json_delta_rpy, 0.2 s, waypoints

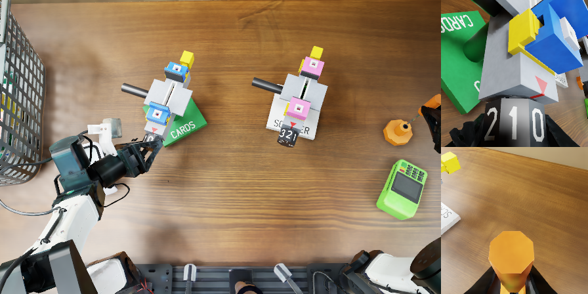R 346 -410 168, 80 31 -52, 37 -93 1, 20. L 294 199 99, 63 -67 -40, -23 -65 73, 40. Camera 30 32 906, 30 1 -95, 0 -100 -1

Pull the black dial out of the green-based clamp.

{"right": {"position": {"x": -4.2, "y": 1.9, "z": -8.7}, "rotation": {"roll": 1.0, "pitch": 1.1, "yaw": -0.5}, "grip": 0.04}, "left": {"rotation": {"roll": 0.0, "pitch": 0.0, "yaw": -0.1}, "grip": 0.24}}
